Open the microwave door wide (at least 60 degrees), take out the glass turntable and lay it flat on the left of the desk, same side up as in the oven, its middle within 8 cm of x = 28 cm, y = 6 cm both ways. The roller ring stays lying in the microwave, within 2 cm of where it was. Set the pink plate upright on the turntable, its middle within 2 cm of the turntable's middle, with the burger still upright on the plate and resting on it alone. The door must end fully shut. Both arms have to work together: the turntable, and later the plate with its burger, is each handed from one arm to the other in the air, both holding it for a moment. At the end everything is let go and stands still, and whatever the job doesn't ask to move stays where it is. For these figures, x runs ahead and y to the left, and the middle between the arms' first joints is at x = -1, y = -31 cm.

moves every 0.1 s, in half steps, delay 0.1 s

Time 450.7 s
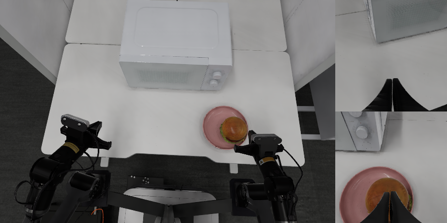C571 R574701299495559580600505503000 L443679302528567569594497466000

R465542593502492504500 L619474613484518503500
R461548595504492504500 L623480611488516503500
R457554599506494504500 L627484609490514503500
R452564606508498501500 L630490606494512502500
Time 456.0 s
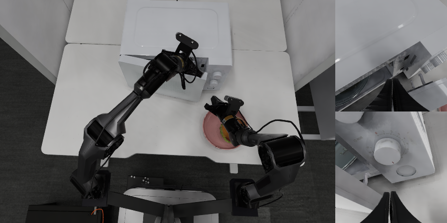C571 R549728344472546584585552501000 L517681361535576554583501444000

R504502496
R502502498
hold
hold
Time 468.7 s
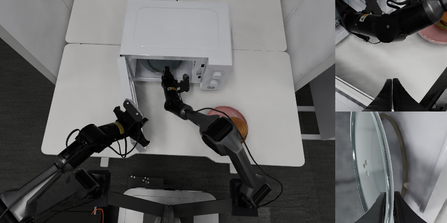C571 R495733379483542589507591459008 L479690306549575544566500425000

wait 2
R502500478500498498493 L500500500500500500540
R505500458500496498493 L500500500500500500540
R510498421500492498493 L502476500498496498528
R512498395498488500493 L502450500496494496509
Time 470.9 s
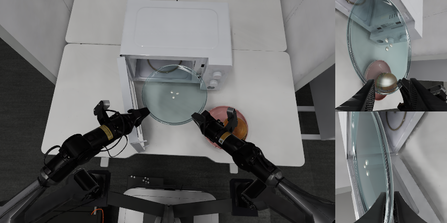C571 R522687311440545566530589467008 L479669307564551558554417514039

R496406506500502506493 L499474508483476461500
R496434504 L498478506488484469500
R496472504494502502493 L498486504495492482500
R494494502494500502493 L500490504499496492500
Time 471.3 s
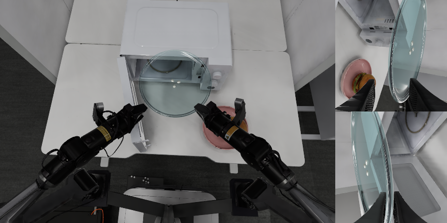C571 R522670312440541568529591470008 L479666307565544562533410529039

R492504503494500504493 L502492504
R492504505 L502494504
R492502505496500504493 L500494504
R492502505 L500492504
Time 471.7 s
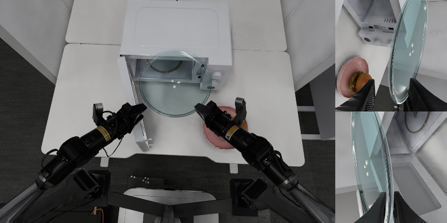C571 R522670312440542568530591469008 L479666307565544562530410532039

R492502505 L502494504
R494502506 L500496502
R496502506
R498500504
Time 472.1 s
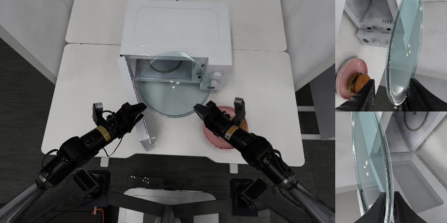C571 R521670312439543567529590468008 L478665308565542563530409530039

R500498504
R500496504
hold
hold
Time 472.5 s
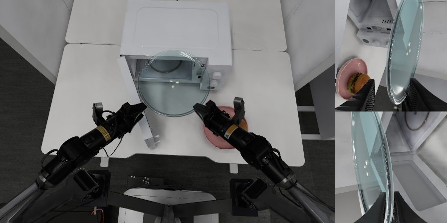C571 R521670312439542567528591468008 L478665308565542563530409530039

hold
hold
hold
hold
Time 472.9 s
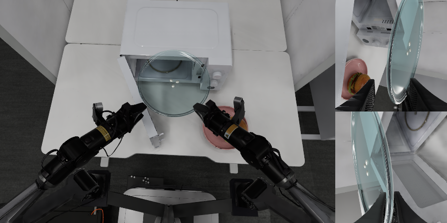C571 R521670312439542567528591468008 L478665308565542563530409530039

L511506509502500500500
L518514521504500502500
L526524530506500500500
L531534534
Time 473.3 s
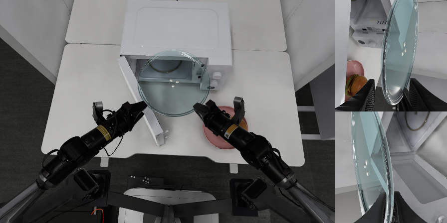C571 R521670312439542567528591468008 L480664310566538565529408526039

L530538532502500502500
L528534530502500504500
L517526519
L509520509
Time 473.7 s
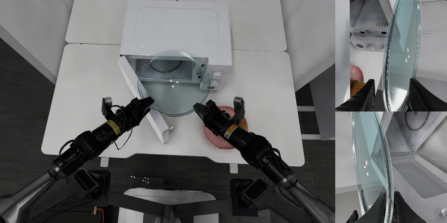C571 R521670312439542567528591468008 L484669315565538565530408524039

L504514504
L504514502
L502514502
L502514502
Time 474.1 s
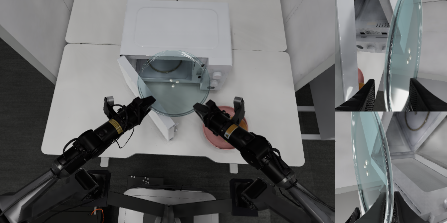C571 R521670312439542567528591468008 L485669316565538565530408524039

L502512500
L500510500
L500504500
hold
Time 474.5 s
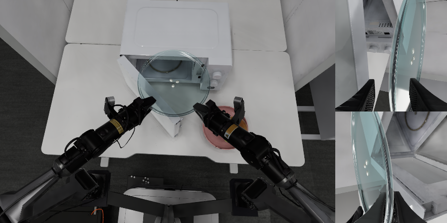C571 R521670312439542567528591468008 L485671316565540565531408525039

hold
hold
L500500500500500500460
L500500500500500500460
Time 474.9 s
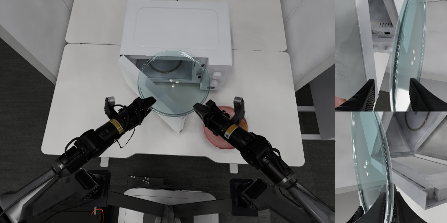C571 R521670312439542567528591468008 L485671316565540565531408525032

L500500500502500500476
L500502500500500500493
L500500500500500500493
L500500500500500500493
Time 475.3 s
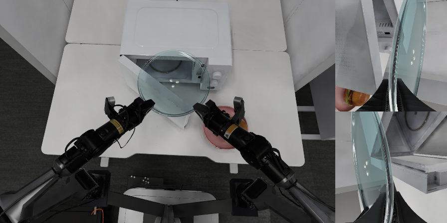C571 R521670312439542567528591468008 L485671316565540565531408525008

hold
hold
hold
hold
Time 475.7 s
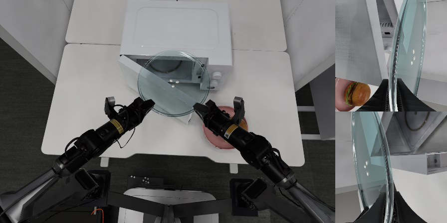C571 R521670312439542567528591468008 L485671316565540565531408525008

hold
hold
hold
hold
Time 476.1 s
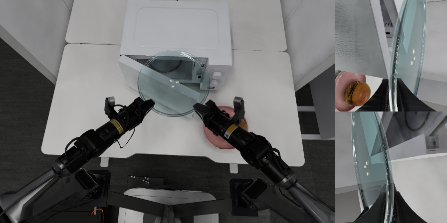C571 R521670312439542567528591468008 L485671316565540565531408525008

hold
hold
hold
hold
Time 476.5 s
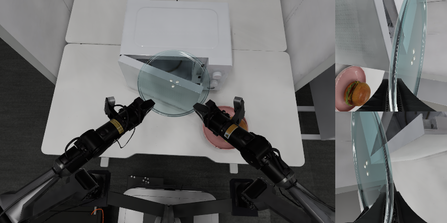C571 R521670312439542567528591468008 L485671316565540565531408525008

hold
hold
hold
hold
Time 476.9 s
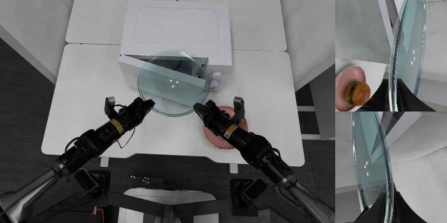C571 R521670312439542567528591468008 L485671316565540565531408525008

R500500500500500500524
R500502500500500500524
R500506498498500498516
R504522494496500494500 L500494500506502504493
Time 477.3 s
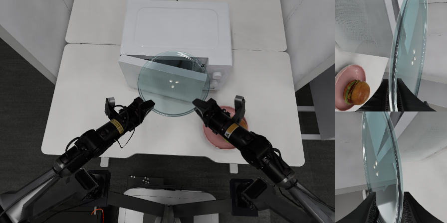C571 R521667313438539569525592470030 L485672316565541564529409528008

R518512477494500494500 L500492502506502504493
R533502459496498494500 L500494502506502504493
R538516469496500478500 L478496500504498502493
R537540487495500464500 L456500499502492502493
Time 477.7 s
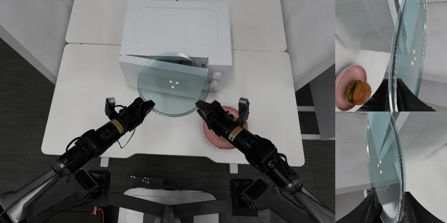C571 R524663310438536570523593473031 L485674315564543564533410527008

R517604535487502439500 L422488500501480490493
R499650570484502423500 L396462502504468476493
R489672595486502415500 L372452504508458469493
R490686603485502413500 L360458501508452471493
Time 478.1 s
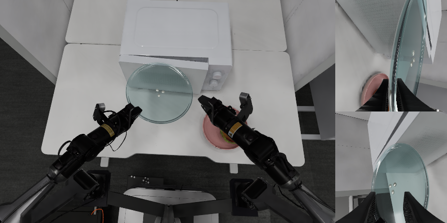C571 R525667317448545573543587477031 L470683313554552566540415534008

R494682605488500415500 L357464497512448473493
R498670604492498418500 L357468495516444475493
R516634601491500438500 L369464494522442476493
R531600598491502457500 L379460495526442478493
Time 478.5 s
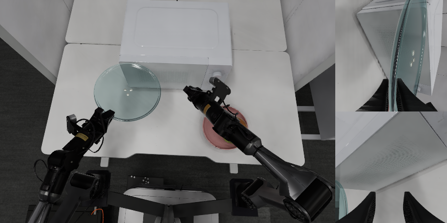C571 R520689336468562572574564478031 L445686311536551578527414544008

R545570595490504473500 L390462500527444480493
R549558589488504479500 L394468504527446484493
R541558569487502483500 L403482513525454486493
R536560551485502485500 L409492519523460488493
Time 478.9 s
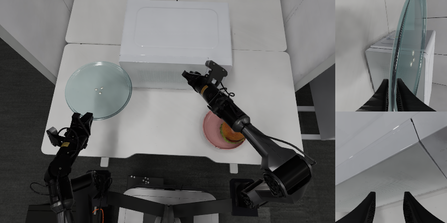C571 R524693354474563573579558479031 L426689310512546588512411544008

R526562532483502485500 L421502522519472489493
R522562522481502485500 L434512525517482489493
R521562514483504487500 L444520528515492487493
R521562512485504489500 L452522530515498487493
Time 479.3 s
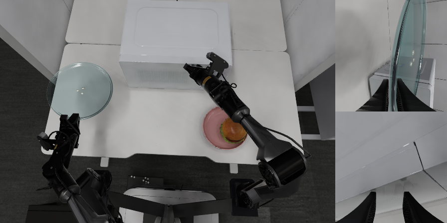C571 R525693360474564572580556479030 L411696312497544590507410544008

R519562489487504491500 L462520529517506485493
R519564462487504489500 L470520528519512485493
R522584422480496475500 L473530520515524487493
R525600384471490460500 L471542514511532489493
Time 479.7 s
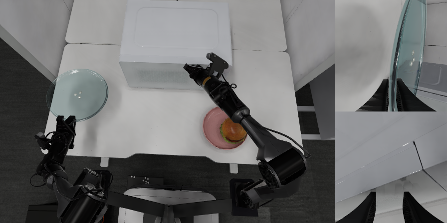C571 R525694358474564573580556479030 L403710313502549587507413549008

R528614368464480445500 L469554508503542492493
R536624367459476435500 L462560507496548496493
R546628370457472429500 L464566507494548494493
R550626370454470425500 L472572506491546493493
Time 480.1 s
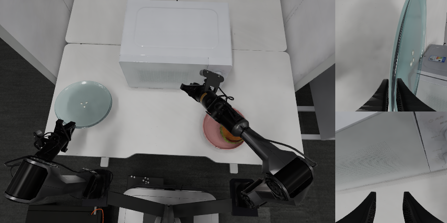C571 R525704340481577561593533487030 L395729311525561575524421556008

R556620369454468425500 L489562509497528488493
R558614369452468427500 L501548514505512486493
R564610369453466429500 L513524519511502483493
R566606367453466429500 L511522515507498485493
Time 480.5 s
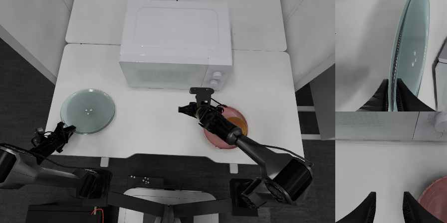C571 R527714326493588548600506502030 L393740311535563569532422555008

R568604370453468429500 L507520512503496488493
R571598374453470431500 L505520508501494490493
R568582393459476439500 L504514506501494492493
R567568409464482447500 L502508504499492492493
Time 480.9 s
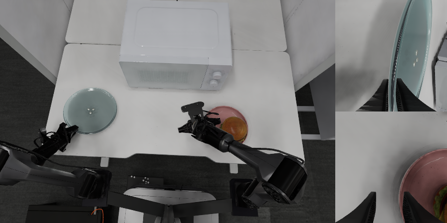C571 R530724311508594533596484523030 L394743312538560570531420551008

R563552433473492458500 L502504504497492492493
R560540449479498465500 L502502502497492492493
R557534460484500471500 L502502502497492492493
R555532462484502473500 L502502502497492492493
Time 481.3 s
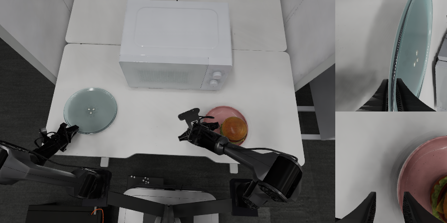C571 R531727306514595528592477531030 L394744312538559571531420551008

R555532462484502473500 L502502502497492492493
R553530464484502473500 L502500502497494492493
R546524468486502477500 L500500502498494494493
R531514480491502485500
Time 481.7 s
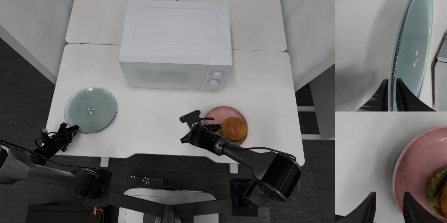C571 R535730303520595525591472532030 L394744312538559571529419552008

R517506489495502490500
R508502495
hold
hold
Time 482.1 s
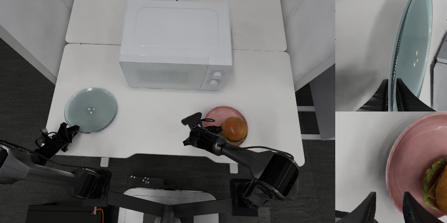C571 R538731301526594521589468532030 L394744313538559571527419553008

hold
hold
R502514504 L498502500500500500537
R505526508 L498504500498500502537
R505538512 L502502500500502500527
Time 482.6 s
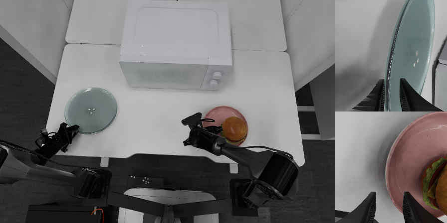C571 R538732300527594521589468532030 L393745312537561570527421555026

R503542516 L506492506504504498507
R503542520504500504500 L509490507506504498500
R503542520504500504500 L509492507506504498500
R503540520504500504500 L504492496504504500500
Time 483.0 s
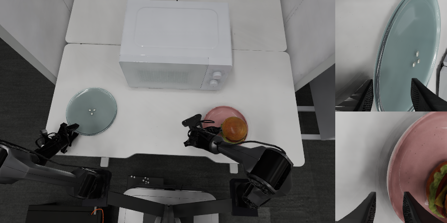C571 R539739301527594520588467533030 L393746312536563569527422557043

R503540518504500504500 L499490486502504500500
R503540518504502504500 L494490476500506502500
R503540518504502504500 L492490469498506502500
R501526516504502506500 L490488469498506504500
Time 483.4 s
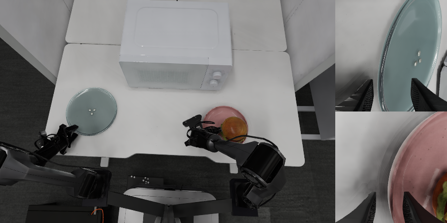C571 R541746303527594521588467533030 L392746309535563569526423558043

R499512512504500506500 L488488469498506504500
R499504508 L493490481500506504500
R498502506 L499490490502506502500
R498500506 L502490498504506502500
